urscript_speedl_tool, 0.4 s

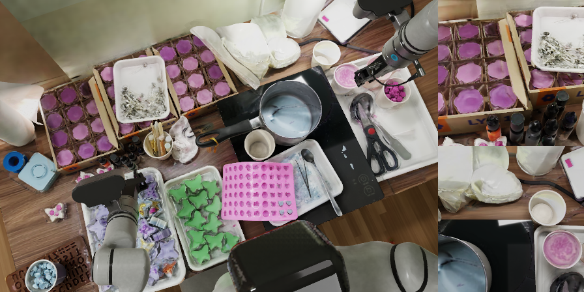R 312 770 333, -3 100 8, 93 0 36, 19. L -216 926 150, -15 80 58, 97 1 25, 26. Camera 1008, 0 97 24, 100 0 0

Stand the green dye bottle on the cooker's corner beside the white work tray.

speedl(in_tool([0.000, 0.000, 0.000, 0.00, 0.00, 0.00]), a=5) # right
rq_move(176) # right
speedl(in_tool([0.004, 0.002, 0.085, 0.04, 0.03, -0.07]), a=5) # left
rq_move(241) # left
